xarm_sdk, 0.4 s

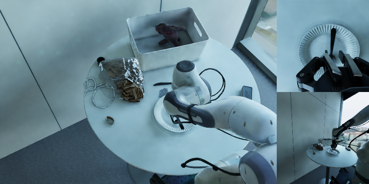R 355 -65 63, -1 -2 -100, 19 98 -2, 38. Camera -97 450 1206, 47 -31 -83, -55 -84 0
arm.set_servo_cartesian([355.1, -65.3, 62.6, -178.6, -0.5, 168.9])
arm.set_gripper_position(369)

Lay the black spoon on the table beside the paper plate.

arm.set_servo_cartesian([356.4, -65.0, 48.2, -179.7, 0.0, 167.6])
arm.set_gripper_position(373)
